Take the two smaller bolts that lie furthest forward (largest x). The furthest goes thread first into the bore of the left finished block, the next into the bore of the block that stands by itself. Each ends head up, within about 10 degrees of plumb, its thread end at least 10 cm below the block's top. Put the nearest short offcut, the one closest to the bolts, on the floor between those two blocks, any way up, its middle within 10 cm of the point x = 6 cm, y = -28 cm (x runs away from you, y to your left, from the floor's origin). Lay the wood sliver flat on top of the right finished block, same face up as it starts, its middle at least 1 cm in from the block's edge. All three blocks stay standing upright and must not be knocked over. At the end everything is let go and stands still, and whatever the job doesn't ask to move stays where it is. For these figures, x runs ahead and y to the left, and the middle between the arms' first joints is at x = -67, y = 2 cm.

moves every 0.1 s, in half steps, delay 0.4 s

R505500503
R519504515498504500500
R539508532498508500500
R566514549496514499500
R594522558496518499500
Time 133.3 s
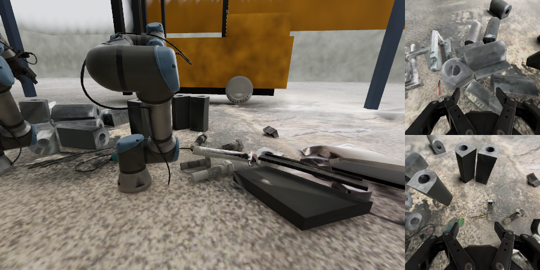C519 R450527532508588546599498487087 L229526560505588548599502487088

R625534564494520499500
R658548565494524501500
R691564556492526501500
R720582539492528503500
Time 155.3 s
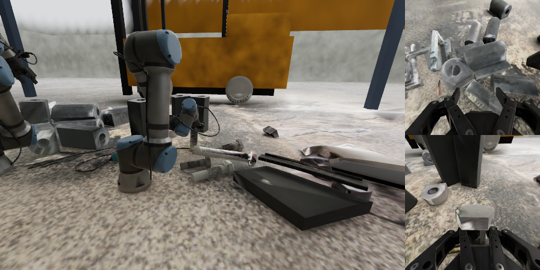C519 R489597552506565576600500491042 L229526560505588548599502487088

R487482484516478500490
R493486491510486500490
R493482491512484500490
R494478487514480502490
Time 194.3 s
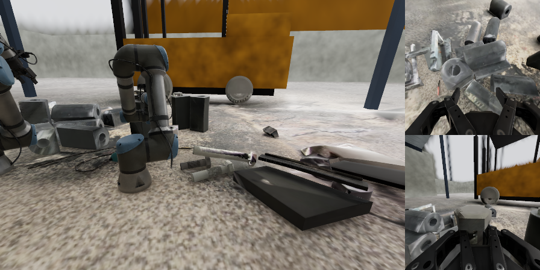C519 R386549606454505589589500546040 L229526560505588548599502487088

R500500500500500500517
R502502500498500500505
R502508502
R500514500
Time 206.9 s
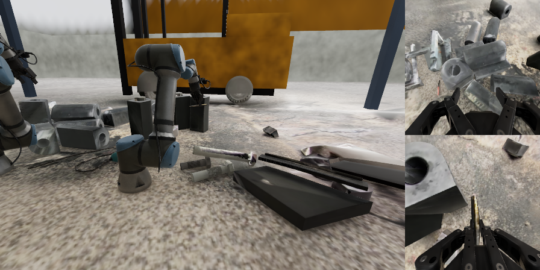C519 R497564611523595520563501423018 L229526560505588548599502487088

R524478514500490498490
R509492507
hold
hold
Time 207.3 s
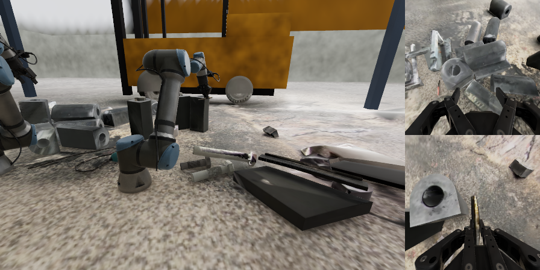C519 R510553619521594526575502433018 L229526560505588548599502487088

hold
hold
R500496512
R497484545502494498490
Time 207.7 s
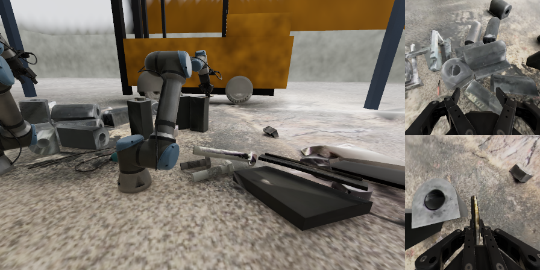C519 R512551620521594526577501436018 L229526560505588548599502487088

R493470584504486497490
R484464610503478495490
R480468610503478495490
R477478590503480495490
R483488559502486498490
R492496526502494500490
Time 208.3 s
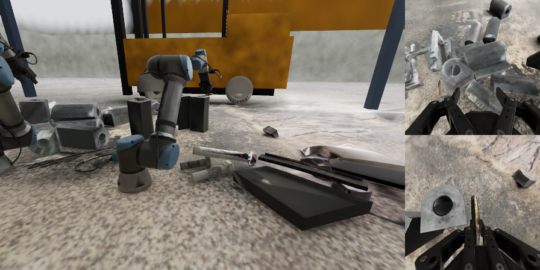C519 R511548630520594528580501440018 L229526560505588548599502487088

R497500507
hold
R500496500
hold
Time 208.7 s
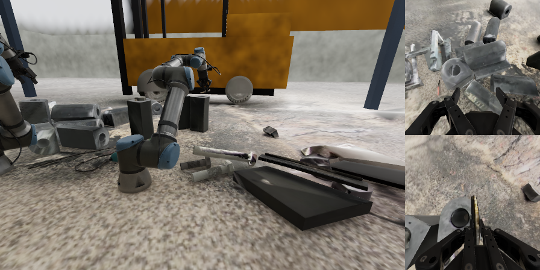C519 R508544645519593532586500449018 L229526560505588548599502487088

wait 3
R500510500
R502522502
R505532503
R505530503
R502528502
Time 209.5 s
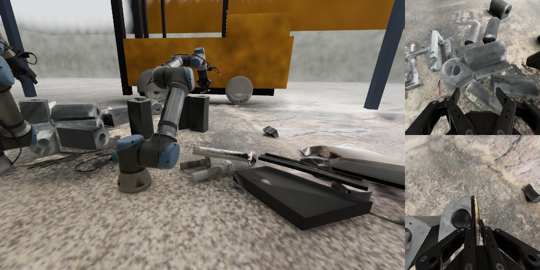C519 R508544645519593533586500449018 L229526560505588548599502487088

R500524500
R500518498
R500512498
R500506500500500500527
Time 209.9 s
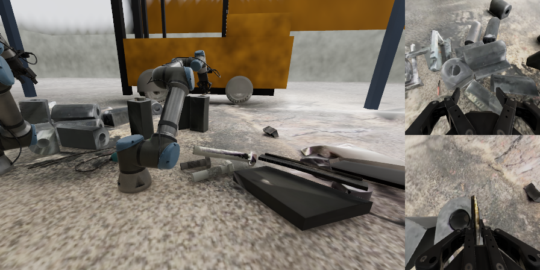C519 R509549646519593533586500449018 L229526560505588548599502487088

R502502500500500500527
R502502500500500500527
R500504500498500500518
R500504500498500500507
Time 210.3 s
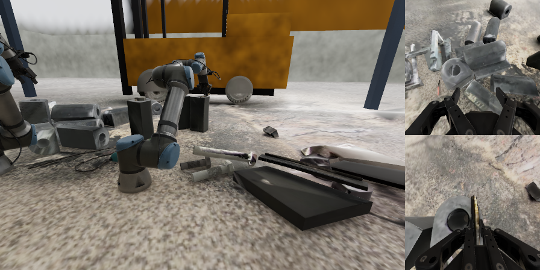C519 R509552645519593533586500449018 L229526560505588548599502487088

hold
hold
hold
hold
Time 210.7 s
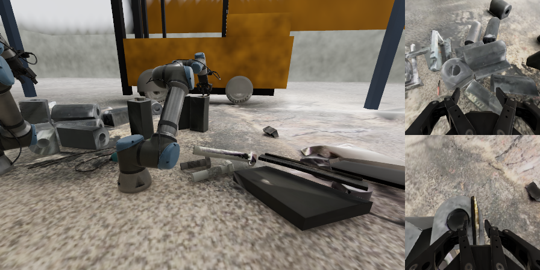C519 R509552645519593532586500449044 L229526560505588548599502487088

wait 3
R497488496
R495478493
R495466491
R495462491
R492462489502500500540
R490464485502500500540
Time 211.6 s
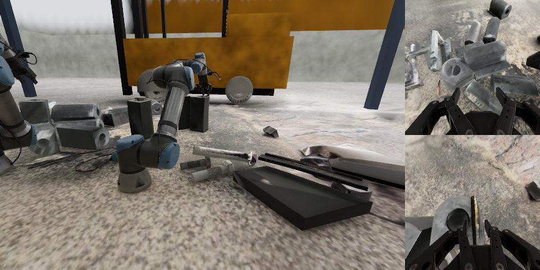C519 R509552645519593532586500449044 L229526560505588548599502487088

R490464485502500500540
R492468485500500500529
R492472487500500500518
R495478491500500498506
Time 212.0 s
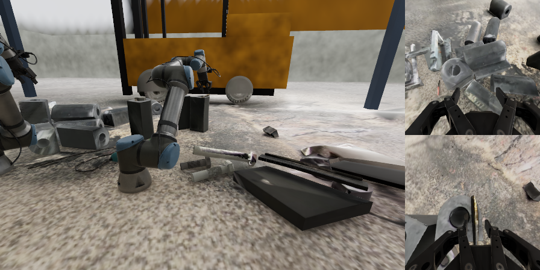C519 R507547643519593532586500449052 L229526560505588548599502487088

R497486496
R500494498
R500496500
hold
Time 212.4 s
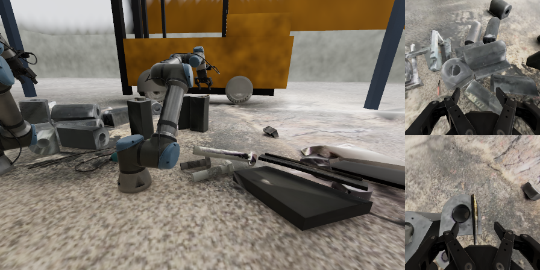C519 R506542641519593532586500449087 L229526560505588548599502487088

hold
hold
hold
hold
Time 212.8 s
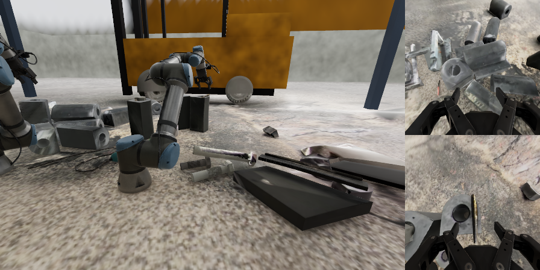C519 R506541641519593532586499449087 L229526560505588548599502487088

hold
hold
hold
hold
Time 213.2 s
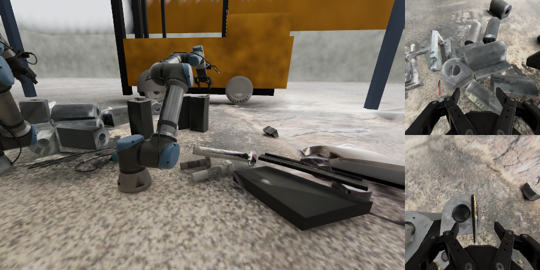C519 R506541641519593532586499449087 L229526560505588548599502487088

hold
hold
hold
hold
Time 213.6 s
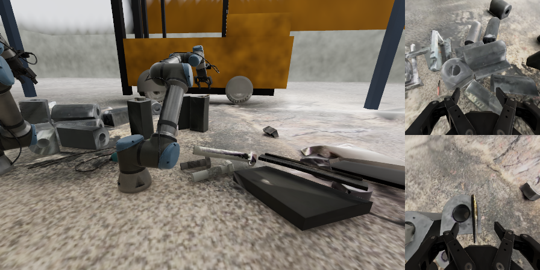C519 R506541641519593532586499449087 L229526560505588548599502487088

hold
hold
hold
hold
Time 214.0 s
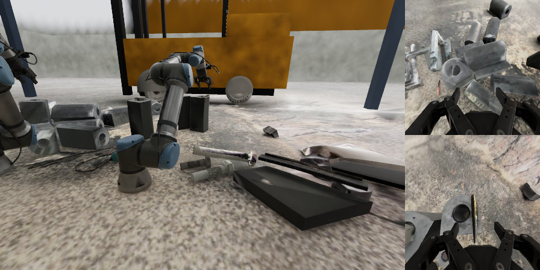C519 R506541641519593532586499449087 L229526560505588548599502487088

done
